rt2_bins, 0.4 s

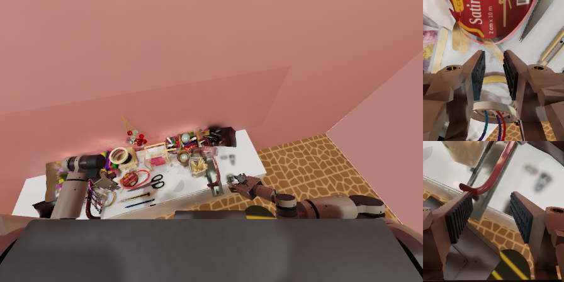R 344 -111 165, 44 37 -82, 65 -76 0, 40. L 345 527 58, 0 0 -100, -71 -70 0, 19. Base. Head 0 58. Camera 129 -2 878, 53 0 -85, 0 -100 0

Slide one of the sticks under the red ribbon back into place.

0 128 128 128 128 128 128 121 119 128 124 127 128 214 188 128 128 128 128 128
